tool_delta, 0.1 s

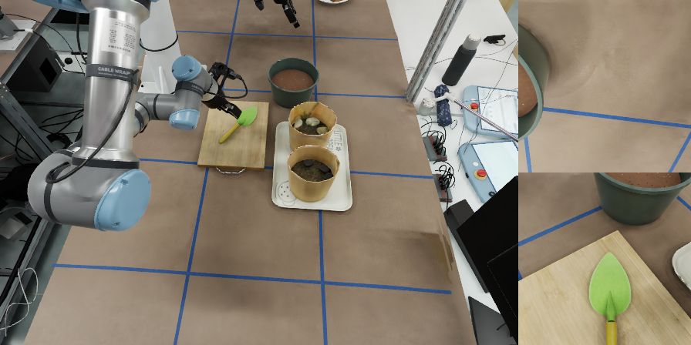R -109 881 859, 32 89 33, 80 -7 -60, 77. L 144 794 1280, 50 87 4, -9 0 100, 87. Camera 1010, 0 83 56, 100 1 0

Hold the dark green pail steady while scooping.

R521504458500500500510 L500500500500500500499
